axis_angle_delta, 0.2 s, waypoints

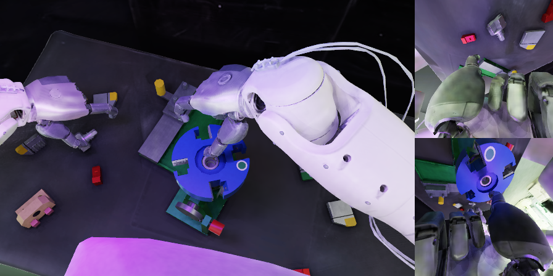R 429 72 235, -17 18 -97, -73 -68 0, 63, tips -53 -56 202, -50 -130 203, -21 -75 99, -2 -79 92, 15 -87 82. L 441 320 112, 9 -12 -99, 88 -46 14, 71, tips -57 58 200, -57 142 201, -20 75 102, 0 77 96, 19 83 84. Camera 187 3 796, 38 9 -92, 24 -97 0

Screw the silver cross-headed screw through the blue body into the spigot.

right position: 0.0 0.0 -0.1; rotation: 0.10 0.99 -0.14 0.4; gripper: 6.5; thumb: 0.0 0.0 0.0; index: 0.0 0.0 0.0; little: 0.0 0.0 0.0
left position: -0.2 2.3 -1.8; rotation: 0.95 -0.20 -0.23 12.3; gripper: 7.4; thumb: 0.0 0.1 0.0; index: 0.0 -0.1 0.0; middle: 0.0 0.0 0.0; ring: 0.0 0.0 0.0
